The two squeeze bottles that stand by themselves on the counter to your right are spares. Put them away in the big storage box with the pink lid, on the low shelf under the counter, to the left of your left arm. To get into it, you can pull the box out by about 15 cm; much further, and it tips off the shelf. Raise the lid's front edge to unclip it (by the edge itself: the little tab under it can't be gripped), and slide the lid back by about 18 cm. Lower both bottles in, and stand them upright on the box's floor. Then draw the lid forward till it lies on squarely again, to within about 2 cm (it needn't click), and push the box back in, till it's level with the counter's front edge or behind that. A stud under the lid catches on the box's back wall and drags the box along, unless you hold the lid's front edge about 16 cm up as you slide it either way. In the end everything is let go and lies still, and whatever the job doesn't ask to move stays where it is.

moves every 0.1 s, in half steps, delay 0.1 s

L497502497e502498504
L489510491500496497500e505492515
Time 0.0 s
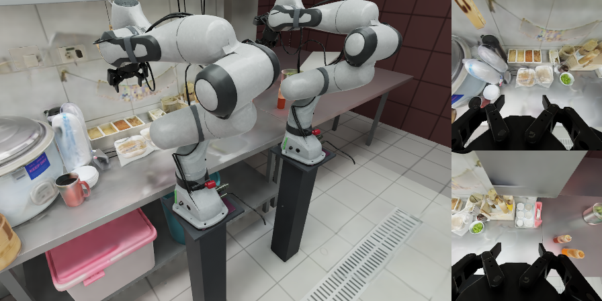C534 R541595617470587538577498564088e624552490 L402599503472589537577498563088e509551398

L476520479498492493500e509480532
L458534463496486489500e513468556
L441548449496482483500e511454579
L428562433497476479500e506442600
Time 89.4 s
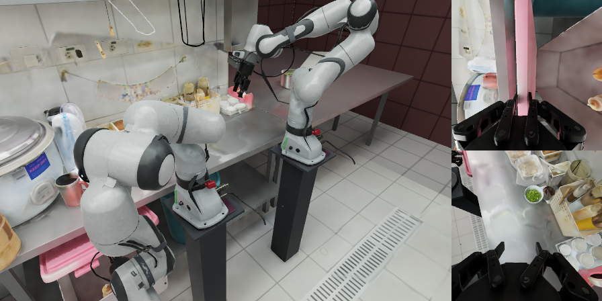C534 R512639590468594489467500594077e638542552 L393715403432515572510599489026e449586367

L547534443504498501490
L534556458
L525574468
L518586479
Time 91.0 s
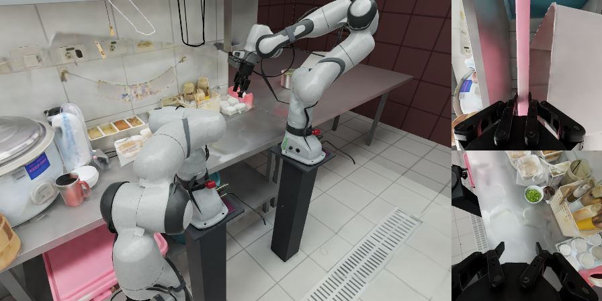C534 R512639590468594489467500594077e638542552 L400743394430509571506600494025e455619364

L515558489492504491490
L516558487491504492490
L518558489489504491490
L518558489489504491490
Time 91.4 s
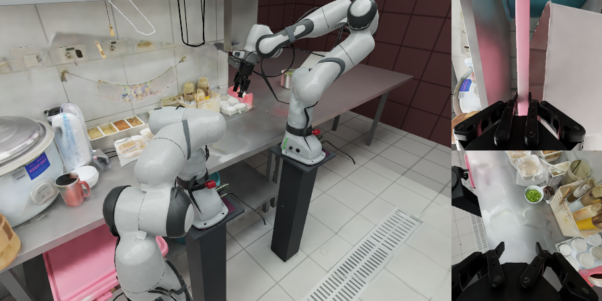C534 R512639590468594489467500594077e638542552 L400746394430507571506600495025e456623365

L518558489489504491490
L518554489489504491490
L518550489489504491490
L516546487488504490490
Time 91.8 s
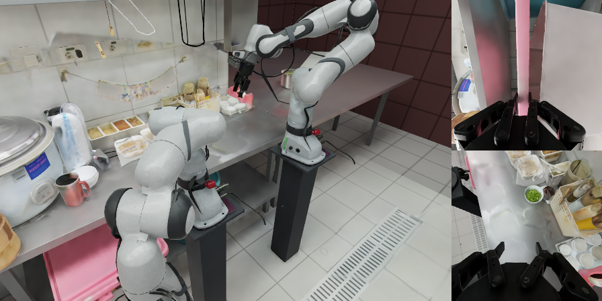C534 R512639590468594489467500594077e638542552 L400748394430507571505600495025e456625365

L517542486488504490490
L516540485488504490490
L514534483489504491490
L513530482489502491490
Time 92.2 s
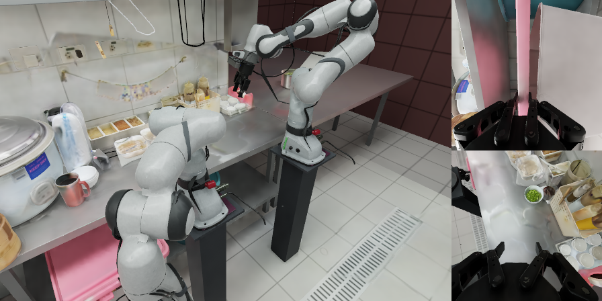C534 R512639590468594489467500594077e638542552 L400750395431508572506600495025e456627366

L514526483489502491490
L514524483489502491490
L514524483491502492490
L513520485491502492490
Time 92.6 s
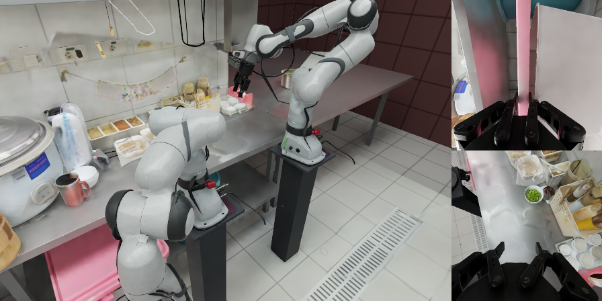C534 R512639590468594489467500594077e638542552 L400751395431509572507600493026e455627366

L513518485492502493490
L513514485494502495490
L513512485494500495490
L513512485494500495490
L513512485494500495490
L513512485494500495490
L513512485494500495490
L513512485494500495490
L513512485494500495490
L513512485494500495490
L513512485494500495490
L509502489494500495490
L507494492494500495490
L503484497494500495490
L499476502494500495490
L499450504494500495490
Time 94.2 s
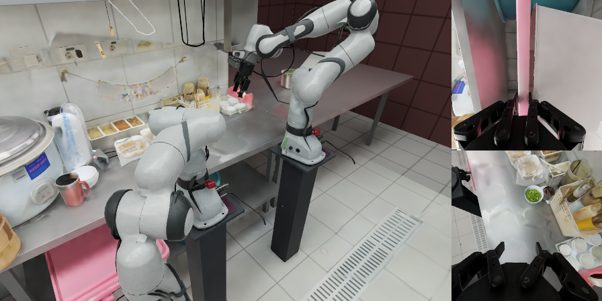C534 R512639590468594489467500594077e638542552 L400752394432511572508599492026e455625366

L496426507495500496490
L495406509
L492390512
L491378513
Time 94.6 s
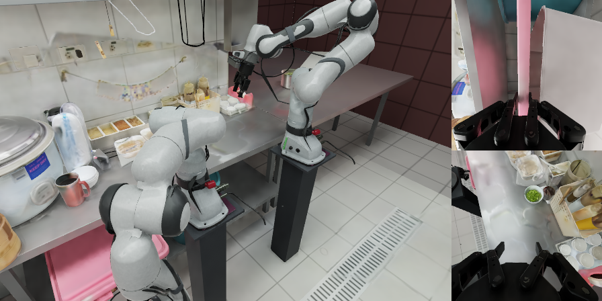C534 R512639590468594489467500594077e638542552 L400745394433514573510599490026e453618364

L490372518
L485370529
L480370538
L478372544503494503490
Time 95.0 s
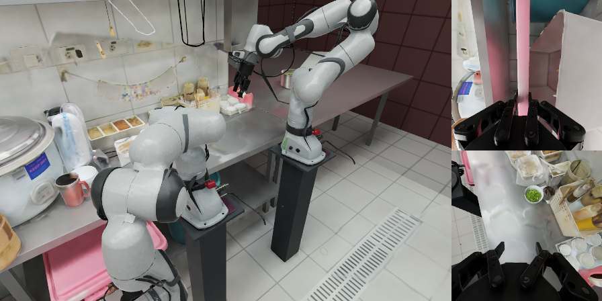C534 R512639590468594489467500594077e638542552 L400733393434516573511599489025e453604364

L474370546503494503490
L471366549505494504490
L469366548505496504490
L476384540506496505490
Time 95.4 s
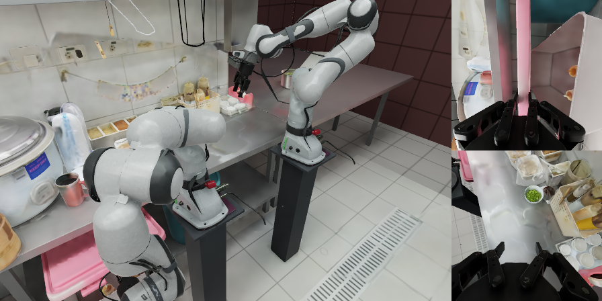C534 R512639590468594489467500594077e638542552 L399723394434517573512598488025e452593365

L483404532506494505490
L485426529508494507490
L485440529509494508490
L484448531510494506490
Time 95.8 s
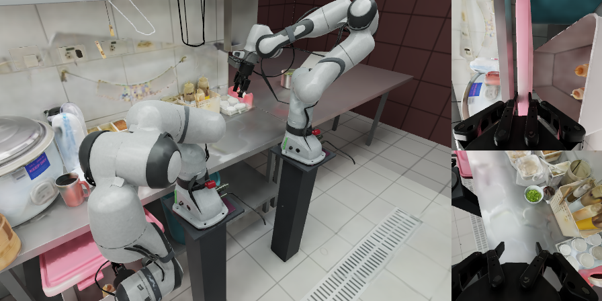C534 R512639590468594489467500594077e638542552 L399715395435519573512598486025e451585366

L484452531510494506490
L482452530510494506490
L484452528509494508490
L483454525509494508490
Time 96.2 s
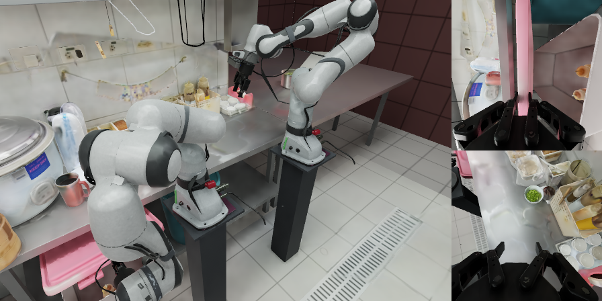C534 R512639590468594489467500594077e638542552 L399714396434518573513598487025e451583367

L486460519508496507490
L490472512505498507490
L496486505
L500496500
